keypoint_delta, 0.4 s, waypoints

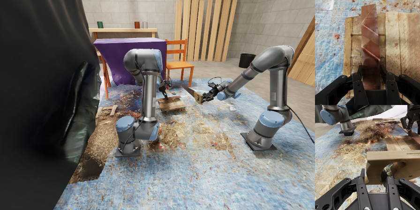R 415 604 1018, -83 47 -29, -24 16 96, 39. L 96 665 1178, 36 93 12, 25 3 -97, 42. Camera 780, 0 54 84, 100 0 0

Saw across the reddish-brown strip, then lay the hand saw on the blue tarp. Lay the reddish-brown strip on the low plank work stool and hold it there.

R500500500491506537510494463 L615505438499494543518498463
